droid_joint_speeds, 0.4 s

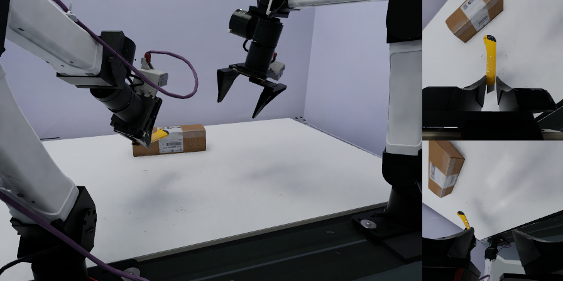R joints 34 98 96 -72 -4 84, 278 -60 199, 21 18 -96, -73 -63 -28, 92. L joints -25 65 39 -13 8 18, 294 166 132, 67 -43 -60, -63 -76 -16, 23. Camera -358 205 355, 90 -28 -34, -30 -96 0

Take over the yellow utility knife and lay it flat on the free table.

[-0.08, -0.08, -0.08, 0.00, -0.02, -0.08, 0.03, 0.56, 0.24, 0.07, 0.04, 0.39, 0.17, 1.00]
